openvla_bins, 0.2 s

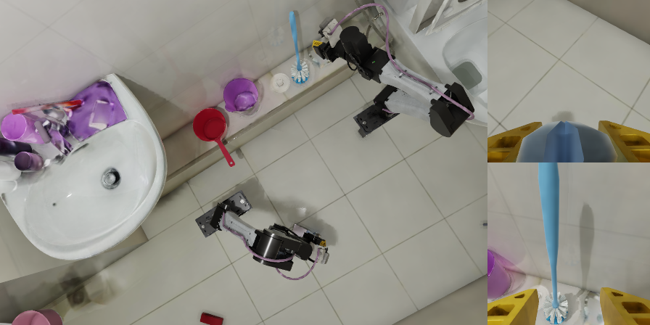R 258 -415 1259, -55 -54 64, 68 -73 -4, 43. L 298 339 1463, 80 31 51, -35 94 -2, 38. Camera 1665, -16 -9 -98

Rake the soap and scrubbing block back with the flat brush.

128 128 128 128 128 128 121 128 124 107 128 127 126 0
